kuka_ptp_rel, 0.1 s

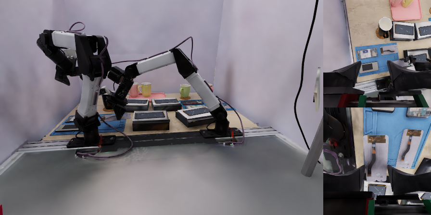R joints 71 129 111 -42 -12 -20, 145 204 74, -5 52 -85, 100 7 -2, 72. L joints 49 63 71 -68 43 42, 221 406 241, 74 -18 -65, -14 -98 11, 85. Camera -662 72 419, 93 -11 -36, -12 -99 0

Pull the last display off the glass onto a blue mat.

R: PTP_REL {A1 0.24, A2 1.17, A3 0.33, A4 0.63, A5 0.26, A6 0.16}
R: GRIP(62.0)
L: PTP_REL {A1 -0.08, A2 0.07, A3 -0.03, A4 -0.05, A5 0.02, A6 0.07}
L: GRIP(85.8)
